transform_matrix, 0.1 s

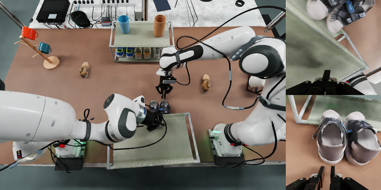R 271 -128 33, -72 4 -69, -9 99 14, 16. L 44 -83 220, -15 -68 -72, 79 -52 33, 0. Camera -50 18 932, 35 1 -94, -1 -100 -1
right matrix: -0.688 -0.086 -0.720 0.271 -0.160 0.986 0.036 -0.128 0.707 0.140 -0.693 0.033; gripper: 0.016
left matrix: 0.599 0.787 -0.150 0.044 0.515 -0.521 -0.680 -0.083 -0.613 0.330 -0.717 0.220; gripper: 0.000

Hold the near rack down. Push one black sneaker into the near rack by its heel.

right matrix: -0.690 -0.064 -0.721 0.270 -0.142 0.989 0.048 -0.125 0.710 0.136 -0.691 0.029
left matrix: 0.606 0.782 -0.147 0.046 0.518 -0.528 -0.673 -0.089 -0.604 0.332 -0.725 0.201
